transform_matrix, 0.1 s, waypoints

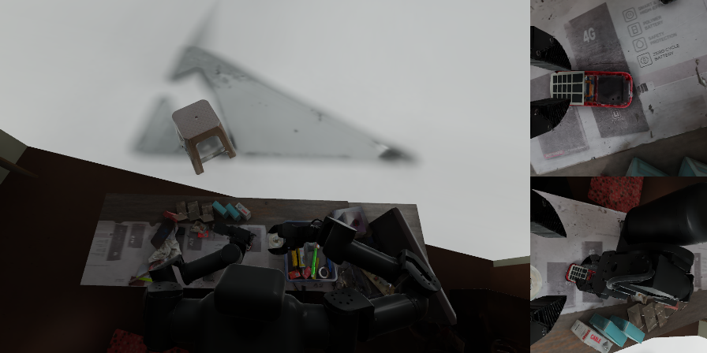R 271 -52 242, -2 67 -74, 100 2 -1, 65. L 285 74 48, 0 -1 -100, 95 -32 0, 33. Camera 72 -33 1373, 40 2 -92, 4 -100 0
right matrix: -0.008 1.000 -0.016 0.271 0.741 0.016 0.672 -0.052 0.672 -0.006 -0.741 0.242; gripper: 0.065
left matrix: 0.323 0.946 -0.004 0.285 0.946 -0.323 -0.011 0.074 -0.012 0.000 -1.000 0.048; gripper: 0.033

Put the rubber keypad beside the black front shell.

right matrix: -0.007 1.000 -0.016 0.271 0.740 0.015 0.672 -0.052 0.672 -0.007 -0.740 0.242; gripper: 0.066
left matrix: 0.321 0.947 0.000 0.287 0.947 -0.321 -0.008 0.075 -0.008 0.002 -1.000 0.048; gripper: 0.032
